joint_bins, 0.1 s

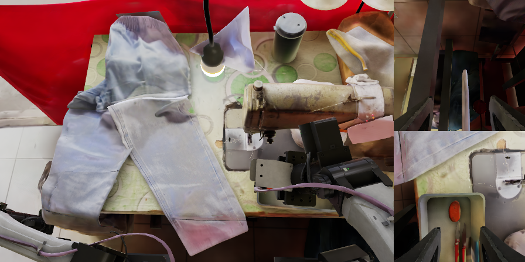R joints 15 61 33 -43 -17 -71, 193 -119 135, 23 36 -90, 97 -6 22, 33. L joints 72 176 105 -58 10 -14, 112 466 -192, -3 -64 -77, 100 -2 -2, 49. Camera -2 3 859, 39 7 -92, 3 -100 -6

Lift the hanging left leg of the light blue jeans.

128 128 128 128 128 128 94 128 128 129 127 128 128 143
